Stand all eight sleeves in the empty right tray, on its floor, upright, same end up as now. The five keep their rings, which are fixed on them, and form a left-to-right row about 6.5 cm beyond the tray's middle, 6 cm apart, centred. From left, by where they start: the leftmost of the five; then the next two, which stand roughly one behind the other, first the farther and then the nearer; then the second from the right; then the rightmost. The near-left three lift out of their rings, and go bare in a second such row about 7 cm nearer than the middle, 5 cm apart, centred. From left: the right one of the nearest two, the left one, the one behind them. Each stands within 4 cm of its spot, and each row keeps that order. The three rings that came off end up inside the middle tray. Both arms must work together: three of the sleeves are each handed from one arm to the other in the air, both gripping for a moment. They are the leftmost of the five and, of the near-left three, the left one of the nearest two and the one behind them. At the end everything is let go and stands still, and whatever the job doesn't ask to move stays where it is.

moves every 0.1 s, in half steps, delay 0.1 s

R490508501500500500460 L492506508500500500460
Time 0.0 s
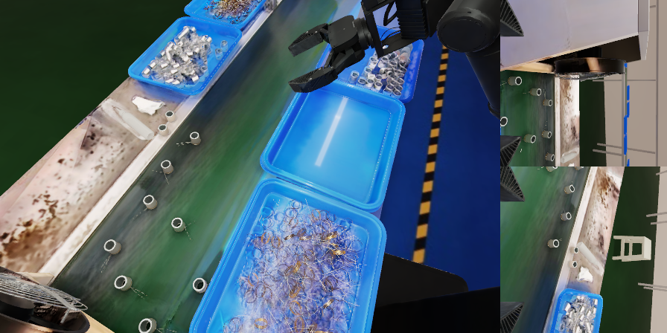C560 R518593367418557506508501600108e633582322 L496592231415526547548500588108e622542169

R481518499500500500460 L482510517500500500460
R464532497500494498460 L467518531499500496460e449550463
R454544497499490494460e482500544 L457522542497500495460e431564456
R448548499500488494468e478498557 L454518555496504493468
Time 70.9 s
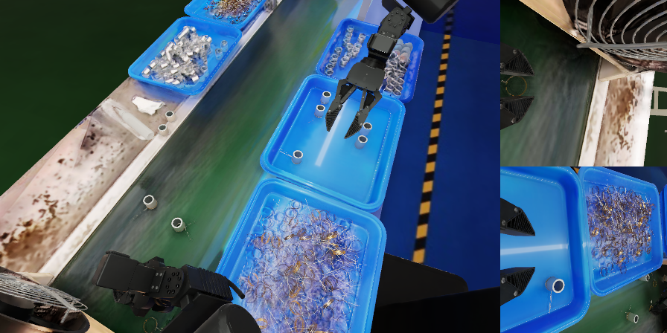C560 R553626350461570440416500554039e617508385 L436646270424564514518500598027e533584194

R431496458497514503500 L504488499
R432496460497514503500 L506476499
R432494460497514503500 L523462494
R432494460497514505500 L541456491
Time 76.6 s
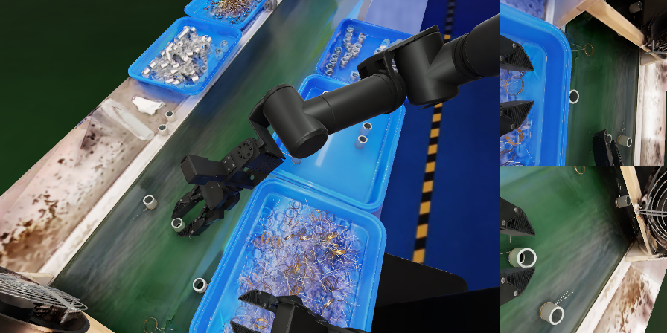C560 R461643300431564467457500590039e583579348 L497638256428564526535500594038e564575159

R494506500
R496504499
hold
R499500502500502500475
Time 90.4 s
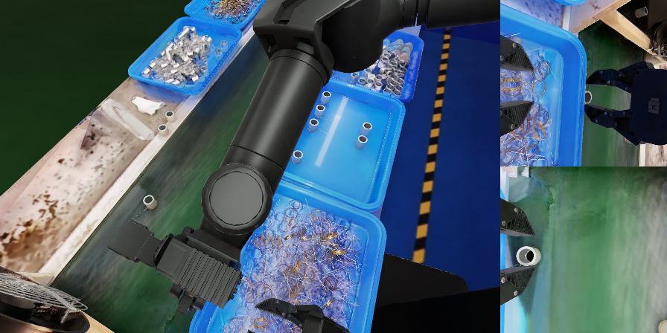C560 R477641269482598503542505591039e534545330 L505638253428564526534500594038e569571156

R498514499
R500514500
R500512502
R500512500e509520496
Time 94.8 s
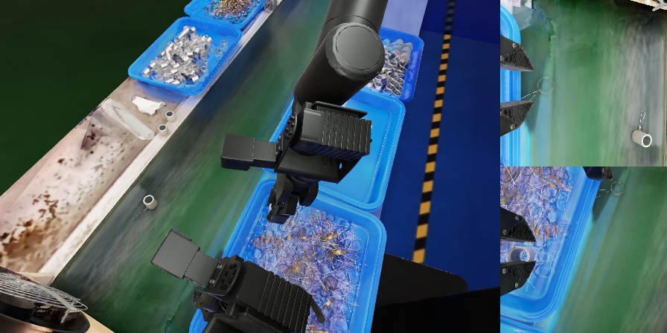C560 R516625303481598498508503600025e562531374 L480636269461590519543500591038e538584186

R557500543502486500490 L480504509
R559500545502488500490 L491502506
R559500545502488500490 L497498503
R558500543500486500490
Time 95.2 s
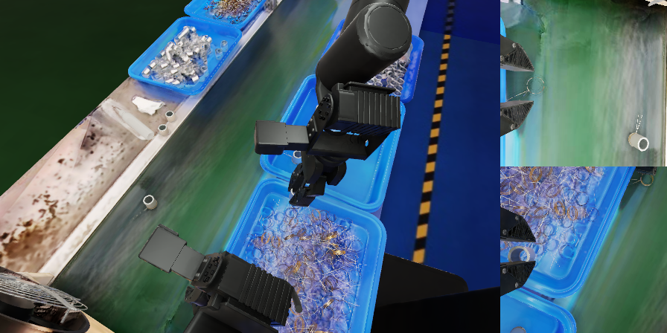C560 R528626311482598498498502600024e574528381 L477637270461590518542500591038e536584188

R557498543500486500490 L498498500
R559498545502488500490
R558500543502488500490 L498498500e486494495
R558500541500488500490 Le486494495
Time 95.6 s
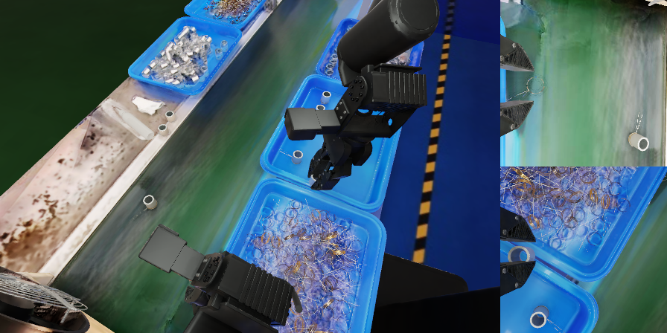C560 R539626320482598496487501599024e589524385 L477637270461590518542500591038e535584188

R557500543500488500490 L496498499
R557500543501488498490
R557500543502488500490
R556504541500488500490
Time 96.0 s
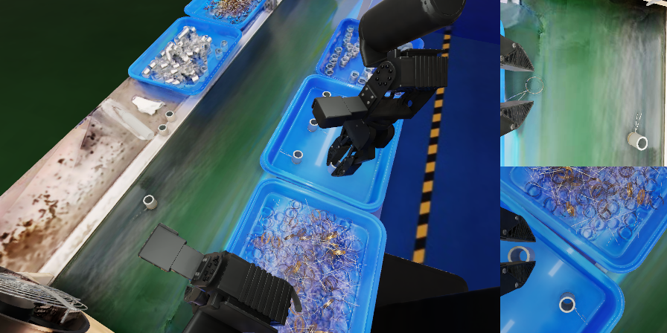C560 R551626328483598495477501597024e605522386 L477637270461590518543500590038e534583188

R558506541500490500490
R554512542502492500490
R556516539501492498490
R537512522 Le490494492
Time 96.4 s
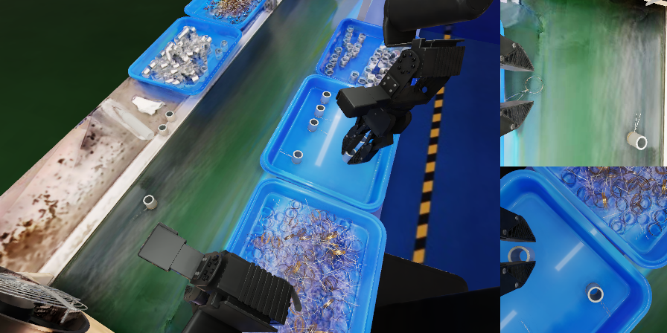C560 R562628337483598494468500595024e622519384 L477637270461590519543500590038e534583188

R529516517 Le488494493
R528524520
R529520515500500498490e535502485
R521520511e522506490
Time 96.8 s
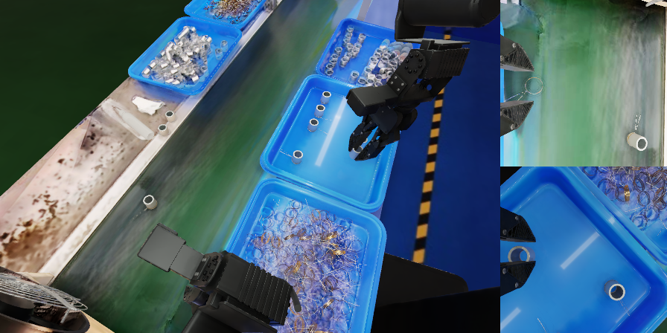C560 R568632341484599494466500594024e630518381 L477637270461590518543500590038e533583187

R509522510
R511522510
R509514504
R506512500
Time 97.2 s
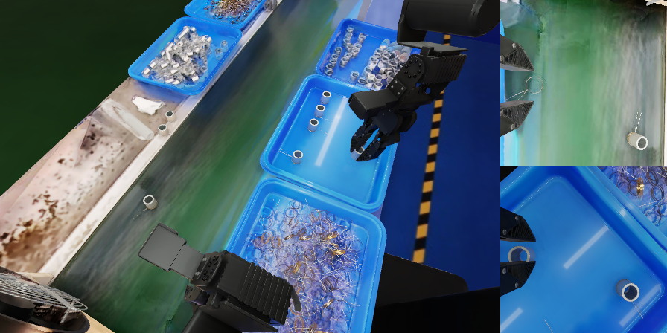C560 R570636343484599494466500594024e632519380 L477637270461590518543500590038e533582187

R502512500
R502514500 Le488492493
R502514501 Le488492493
R502510501
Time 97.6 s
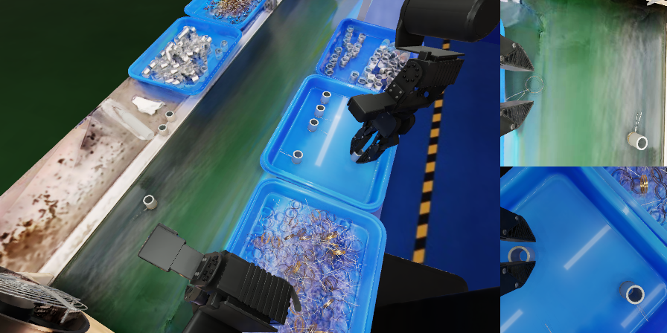C560 R570638343484599494466500594024e631519380 L477637270461590518542500591038e532582186

R502508500
R500510500
R502508500
R502504500500498500516
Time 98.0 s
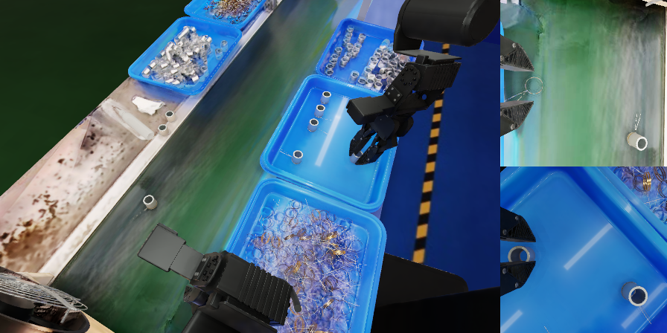C560 R570640343484599494466500594024e629520381 L477637270461590518543500590038e532582186

R502502500500498500516
R502502500500500500513
R502500500500500500505
hold
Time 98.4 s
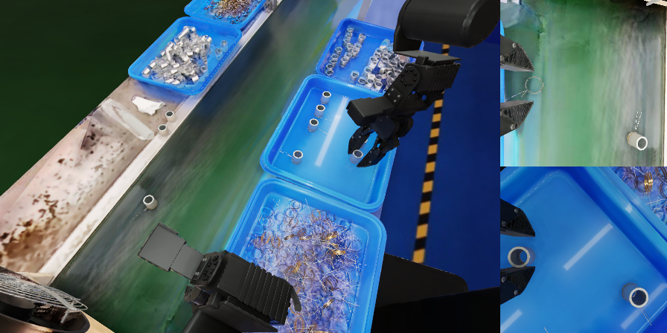C560 R570640343484598494466500594038e630520381 L477637270461590518543500590038e532582185

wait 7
R498486500 L496510501
R498472500 L492520502
R481454497 L488534501
R466442496 L485540504
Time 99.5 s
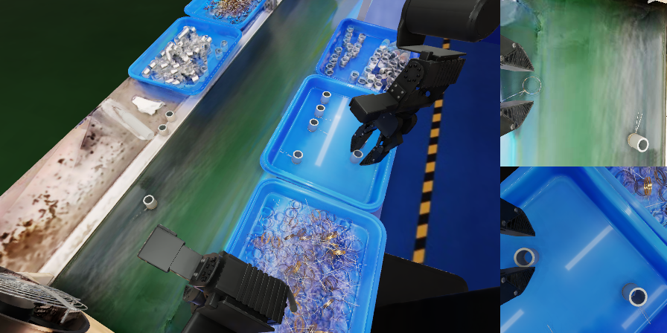C560 R571636343485599494466501594039e631519380 L476639271461590519543500590038e531581186

R443448496501500506500 L487536505
R430460493500500508500 L489528507
R425474488498498509500 L493520506
R423482491499500511500 L495512505
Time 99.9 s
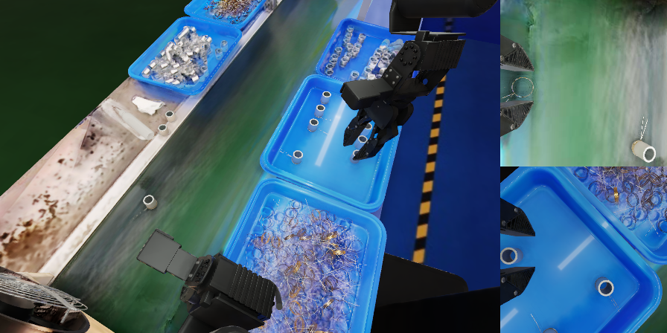C560 R561627340483598493466501594039e627519382 L473646271461590519543500590038e531582187

R423490489499500511500 L497506503
R424494486499500511500
R424498486497498511500 L500500502500500498481
R426500486497498511500 L500500502500500498481
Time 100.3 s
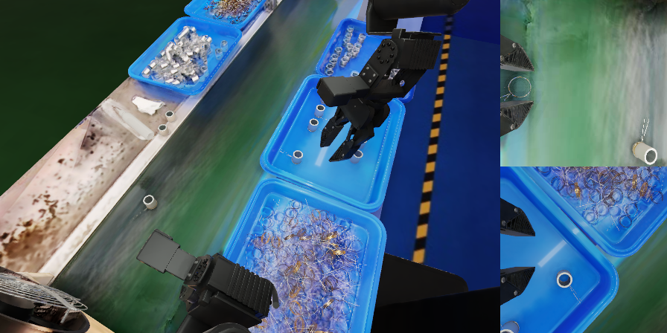C560 R546626337475596491466501594039e615519385 L473647272461590518543500590036e530582188

R427502488497500511500 L500500502500500500486
R428502485497500511500 L500500500500500500493
R430502485497500511500 L502500500500500500493
R430502483496500509500 L502502500500500500493
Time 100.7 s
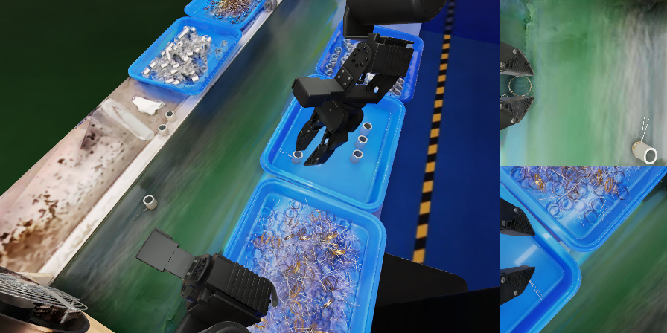C560 R532626335467594488466500594039e605519387 L472647272461590518543500590028e530582188

R428504484496500509500 L502490500
R426502484497498511500 L502478500
R430504483497498511500 L509458496
R428504484497500511500 L516444492
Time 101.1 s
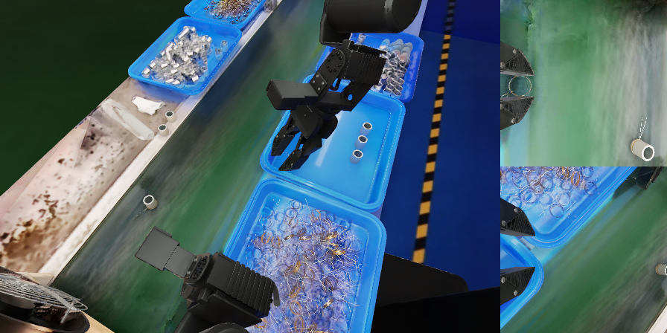C560 R517626331460591485466500594039e594520386 L473644272462591518543500590028e530581187

R428504484497500511500 L523442486500504502490
R428502485497500511500 L527444485501506504490
R430502485496500509500e448500489 L535450485504510507490
R428502484496500509500e447502487 L546456488504516509490
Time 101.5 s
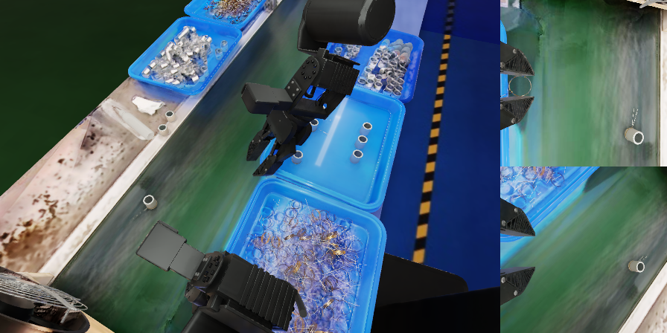C560 R503626328453587483466500594039e584522385 L478632270461590521545500589028e532581184

R428502485497498511500 L560474491504518509490
R430504483497500511500 L565486498504516509490
R430504483497500511500 L567508497504516507490
R427502482497500511500 L568522499506516507490
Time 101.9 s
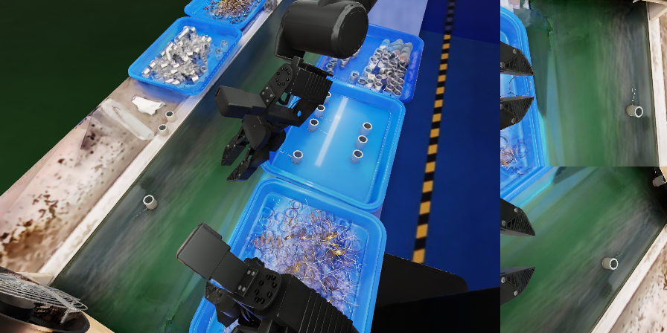C560 R488627325447582481466500594039e575524382 L489627269457586529555500583028e537580175

R428504484497500511500 L556534494504514507490
R427504482497500511500 L550538495503514505490
R430508483496500509500 L538538494502510501490
R428510484497500511500 L531536494500506500490
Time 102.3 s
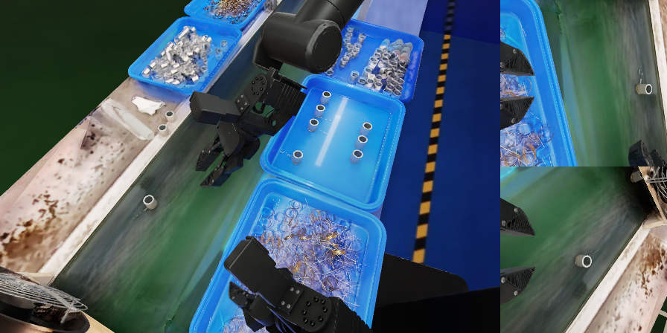C560 R474628322440577479466500594039e567527378 L499632269456582536563500578028e544578168

R428514484497500511500 L521530495
R436518483496500509500 L519526495
R460512490 L511516495
R469516491 L507510496
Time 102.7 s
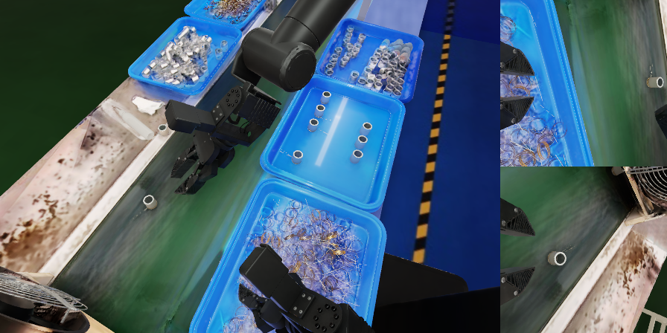C560 R461630319435573477466500594039e559532372 L502637269456582537564500577028e547578166

R465516491499500502500 L503508497
R464514489 L505508497
R478510493 L505506497
R480508493 L503504497
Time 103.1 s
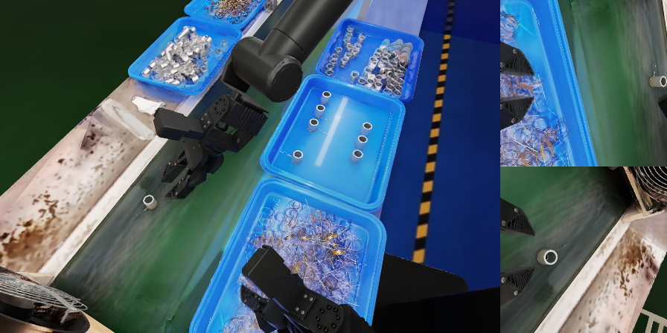C560 R455633318434572476466500594039e555535369 L503638269456582537564500577028e547578166

R482508494499500502500 L501502498
R484508494 L501502498
R486508495
R486504493
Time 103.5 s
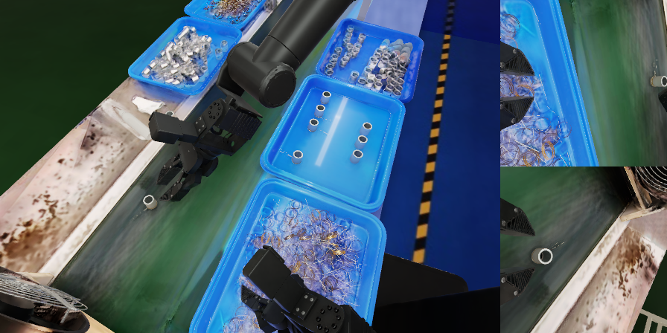C560 R452635317434571476466500594039e554536367 L503639268456582537564500576028e547577166

R490500494
R491502496
R488504495
R488504495
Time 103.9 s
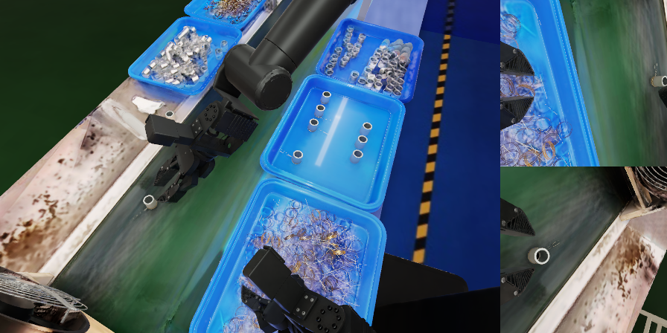C560 R450636317434571476466500594039e552537365 L503639268456582537565500576028e547577166

R493502496
R495500497
R497498497
R497498497
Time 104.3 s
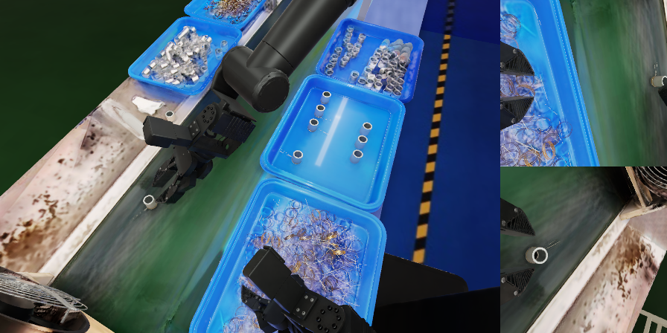C560 R449636317434571476466500594039e552538364 L503639268456582537565500576028e547577166

R497498497
R497498497
R497498497
hold
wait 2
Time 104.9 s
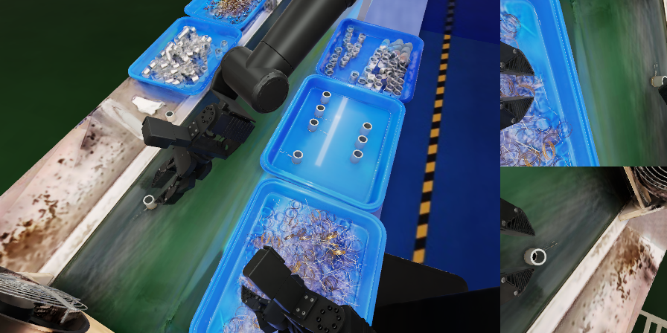C560 R449636316434571476466500594039e551538364 L503639268456582537565500576028e547577166

hold
R493508498 L500500500500500500514
R486516495 L500500500500500500513
R483524492 L500500500500500500510
R482524492
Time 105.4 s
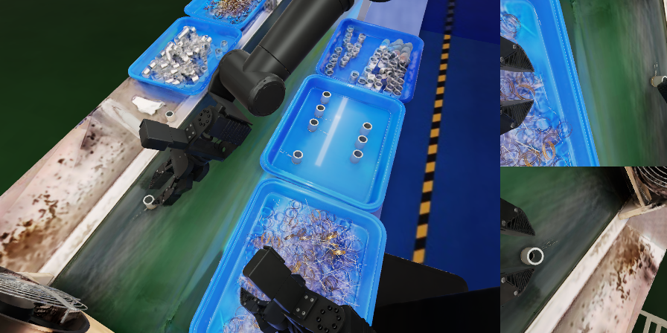C560 R447638316434571476466500594039e550539362 L503639268456582537565500576037e547577166

R484520494
R491514496
R493512496
R493512496
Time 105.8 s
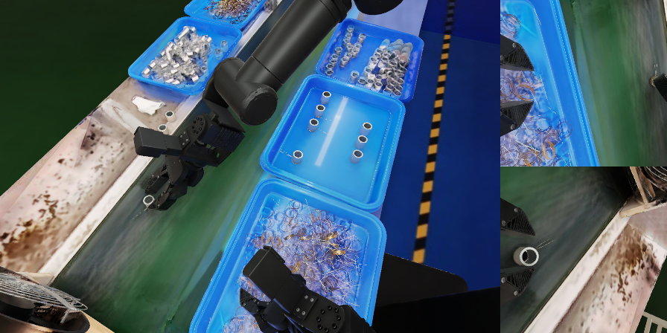C560 R444641315434571476466500594039e548542358 L503639268456582537565500576039e547577166

R493510496
R493510498
R495508497
R497508497
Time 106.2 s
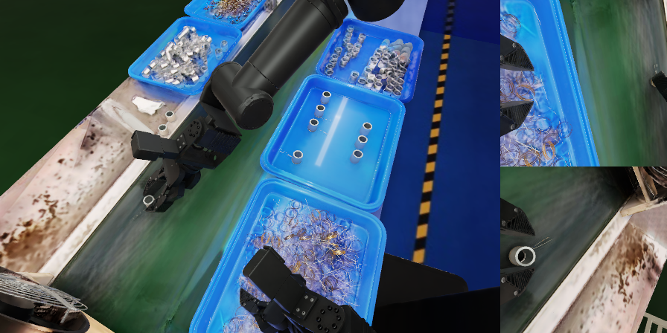C560 R442643314434571476466500594039e547543356 L503639268456582537565500576039e547577166

R495508497
R497506497
hold
R502502500500500500476
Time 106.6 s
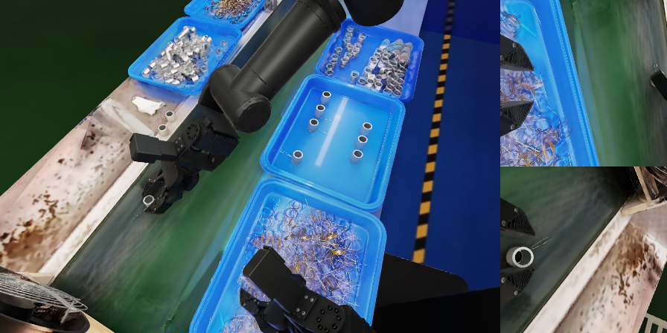C560 R441644314434571476466500594039e546544355 L503639268456582537565500576039e547577166

R500502500500500500476
R500502500500500500482
R502502500500500500492
R502502500500500500491
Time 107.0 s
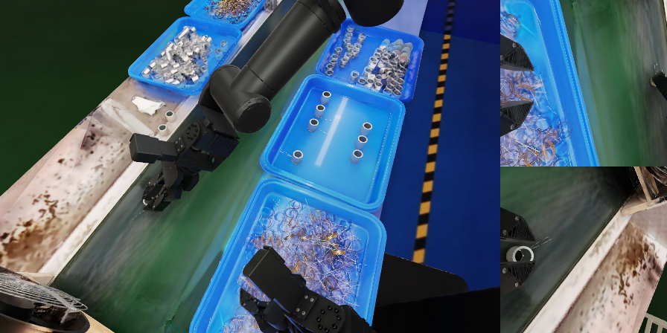C560 R441644314433571476466500594024e546544355 L503639268456582537565500576039e547577166

R502500500500500500491
hold
hold
R501500504
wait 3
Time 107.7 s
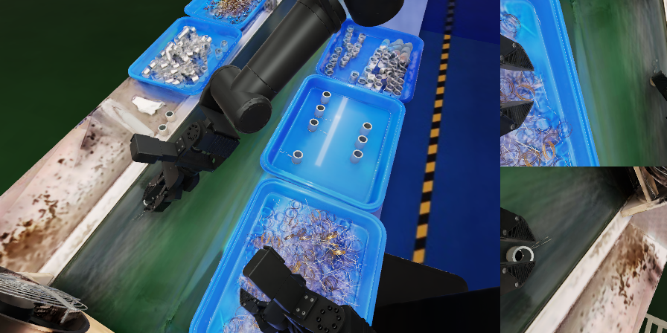C560 R441644313433571476466500594024e546544355 L503639268456582537565500576039e547577166

hold
R499488502 L500488500
R498474500 L500476500
R503450503 L501452496
R509432504 L502434493
R522432513 L508428490
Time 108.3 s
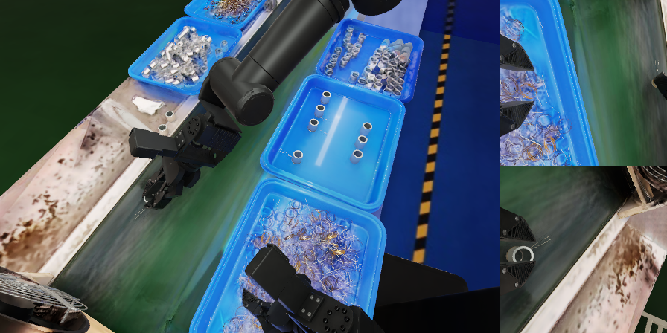C560 R443639314434571476466500594024e548540359 L505633267457583536564500576039e547577165

R533436514 L513430486
R544452520 L514442484
R551460522 L515452486
R560474526 L510466491
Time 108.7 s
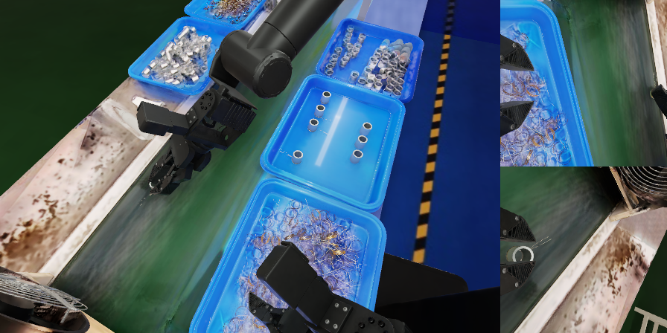C560 R451628318433571476466500594024e554533368 L508620264457582537564500577039e546575163

R563480527 L507478494
R563488527 L501488498e508500498
R563492527 L500496498
R563496527
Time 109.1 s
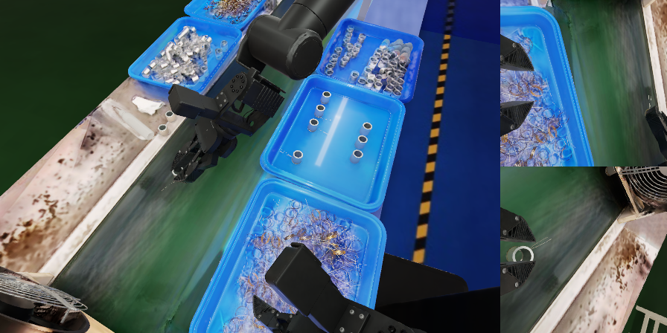C560 R463625323433571476466500594024e565529377 L509617263456582537565500576039e546574162

R565500527
R565500527 L499496502
R565500529 L499496502
R563500527
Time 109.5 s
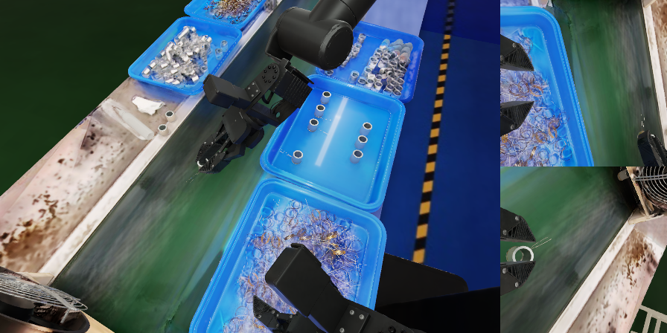C560 R477625329433571476466500594024e577527382 L509617263456582537564500576039e546575162

R565500527
R565500527
R565500527
R565500527
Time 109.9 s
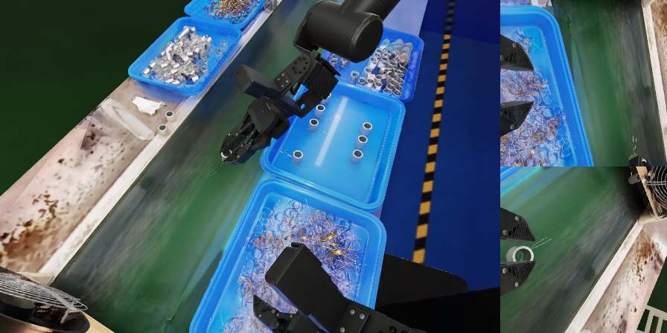C560 R490625335433571476466500594024e590525385 L509616263456582537565500576039e547575162

R565500527
R565500527
R565500527
R565500527
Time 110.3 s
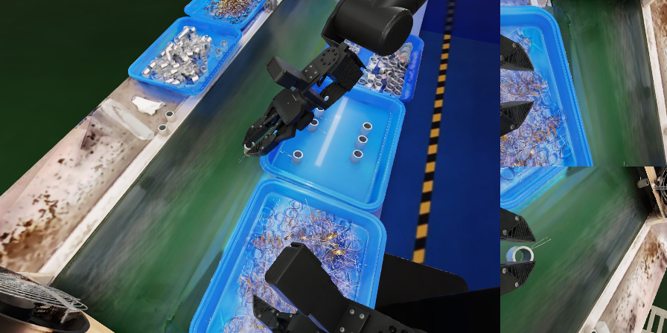C560 R502625340433571476466500594024e604523386 L509616263456582537565500576039e546575162

R567502526
R567504526
R567504526
R567506526
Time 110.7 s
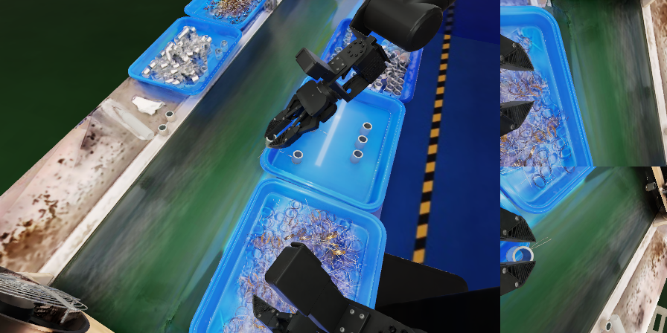C560 R516625346433571476466500594024e618521384 L509616263456582537565500576039e546575162

R565508527
R565514527
R565518527
R541516516
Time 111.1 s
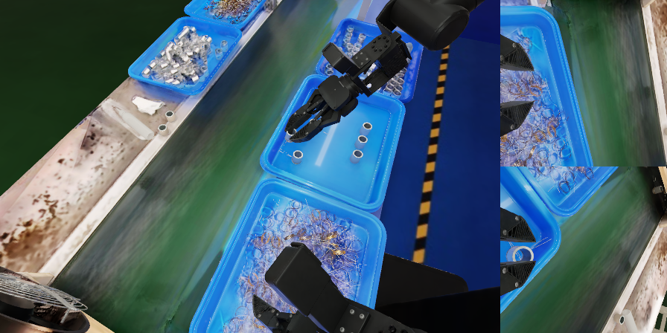C560 R528626351433570476466500594024e629519381 L509616263456582537565500576039e546575162

R532520512
R530522511
R532524510
R522522507
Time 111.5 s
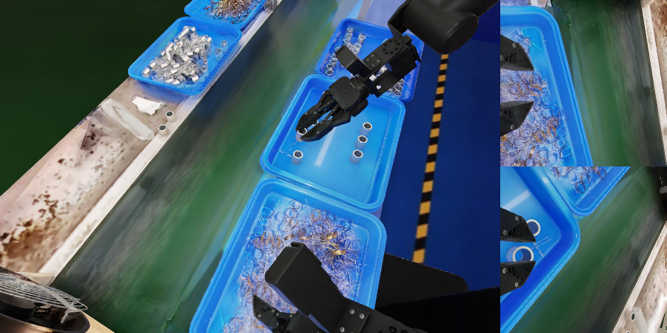C560 R535630354433570476466500594024e632519380 L509616263456582537565500576039e546575162

R516522504
R515524502
R508516500
R504514499
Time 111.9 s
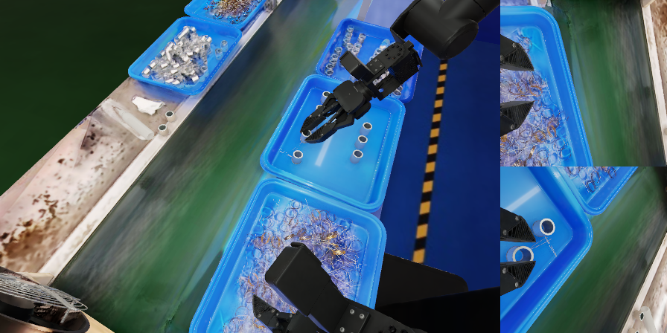C560 R538634356433571476467500594024e631519380 L509616263456582537565500576039e546575162

R500514498
R501516498
R501514498
R501510498
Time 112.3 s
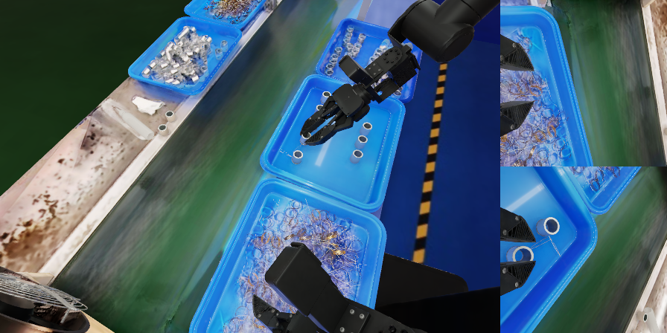C560 R538636356433571476466500594024e629520381 L509616263456582537565500576039e546575162

R501510498
R500512498
R501508498500500500516
R501504496500498500516
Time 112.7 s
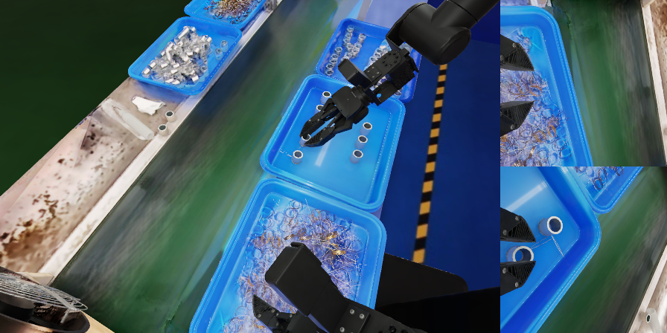C560 R538638356433571476466500594025e627521382 L509616263456582537565500576039e546575162

R501502496500498500514
R500502498500500498506
R500500498
R497498497
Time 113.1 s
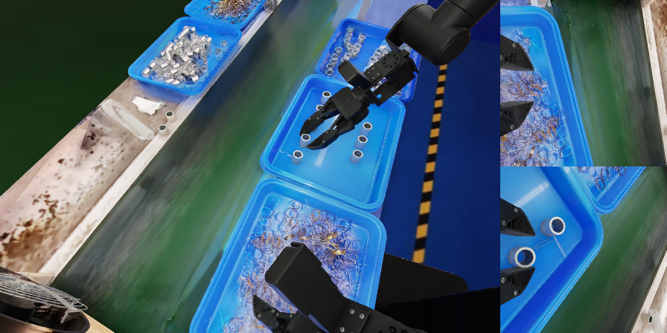C560 R539639356434571476466500594039e627521382 L509616263456582537565500576039e546575162

hold
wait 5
R500486500
R500474500
R503452505
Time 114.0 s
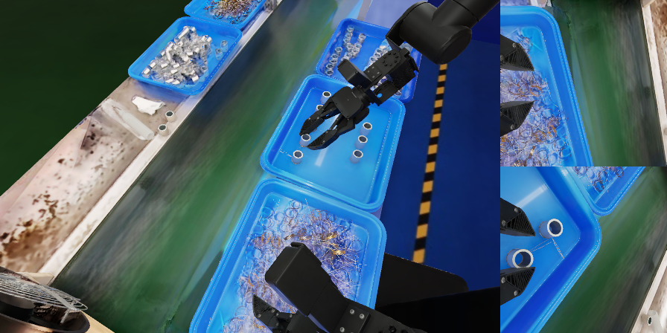C560 R539637355434571476466500594039e629520381 L509616263456582537565500576039e546575162

R510436506
R516430513
R522430513
R524442512
